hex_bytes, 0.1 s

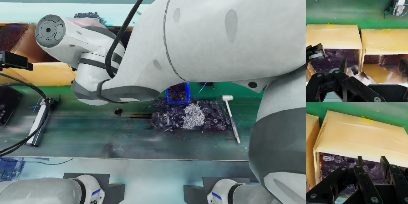R -227 490 415, -7 89 46, -98 3 -19, 34. L -406 333 291, 1 89 46, -100 1 0, 88. Camera 713, 0 89 47, 100 0 0

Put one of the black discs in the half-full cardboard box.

85080184A7F683A74C9E3800800800800800800000
